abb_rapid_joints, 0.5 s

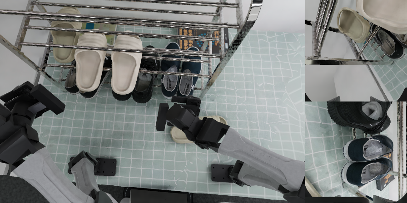R joints 61 80 63 -39 31 -37, 248 -83 178, 68 18 -71, 73 -11 68, 60. L joints 45 50 68 -53 28 87, 213 462 313, 84 19 -51, -38 -45 -80, 54. Camera 23 48 915, 30 1 -96, 5 -100 0
T_ROB_R: MoveAbsJ [60.8,79.5,62.8,-38.7,30.6,-36.7], vmax, fine, tool0;
T_ROB_R: g_MoveTo 60.0;
T_ROB_L: MoveAbsJ [45.2,49.6,67.6,-53.0,27.5,87.1], vmax, fine, tool0;
T_ROB_L: g_MoveTo 54.2;

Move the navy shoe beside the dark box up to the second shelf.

T_ROB_R: MoveAbsJ [55.6,87.7,60.7,-26.4,27.5,-42.2], vmax, fine, tool0;
T_ROB_R: g_MoveTo 59.9;
T_ROB_L: g_MoveTo 54.4;
